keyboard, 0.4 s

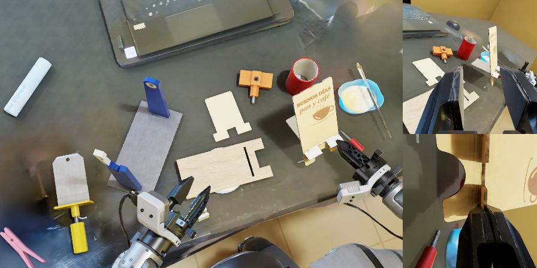R 289 913 265, -63 19 75, -10 -98 17, 3. L -6 776 150, 57 10 81, 76 -42 -49, 34. Camera 979, 0 95 30, 100 0 0

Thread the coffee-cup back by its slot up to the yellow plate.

R> a11 r4 q2 x3 L> r1 x1
